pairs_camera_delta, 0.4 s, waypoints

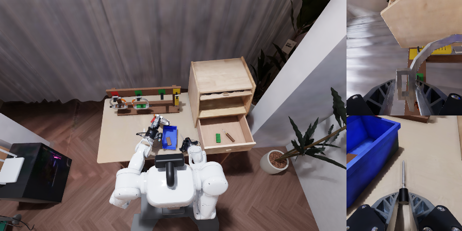R 94 211 1396, -29 -20 94, 91 -37 20, 14. L -101 13 1259, 43 -89 19, 9 25 96, 26. Camera 1333, -1 -50 -87

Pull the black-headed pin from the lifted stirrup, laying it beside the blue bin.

R: position x=+0 y=+0 z=+0 rotation rx=-0.1 ry=+0.0 rz=+0.0 grip=+20 | L: position x=+0 y=+0 z=+0 rotation rx=-0.1 ry=-0.1 rz=+0.0 grip=-26
